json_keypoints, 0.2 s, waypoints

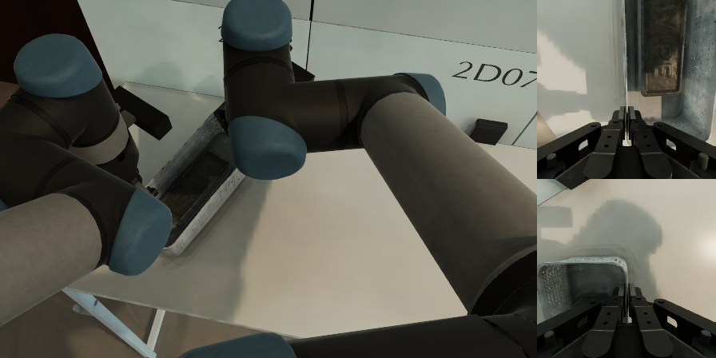R 565 76 76, 3 6 -100, -43 -90 -7, 4. L 451 230 74, -3 -6 -100, -44 -90 6, 4. Camera 160 -35 754, 47 10 -88, 20 -98 0
{"right": {"points": [561.5, 68.3, 196.1, 569.6, 86.6, 77.2, 559.5, 65.4, 75.5]}, "left": {"points": [454.1, 236.7, 193.8, 445.8, 219.0, 74.8, 456.0, 240.2, 73.3]}}

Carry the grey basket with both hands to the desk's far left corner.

{"right": {"points": [568.9, 84.0, 194.3, 575.7, 100.2, 75.2, 567.9, 81.8, 73.9]}, "left": {"points": [453.5, 246.5, 192.7, 446.8, 230.1, 73.6, 454.6, 248.5, 72.4]}}
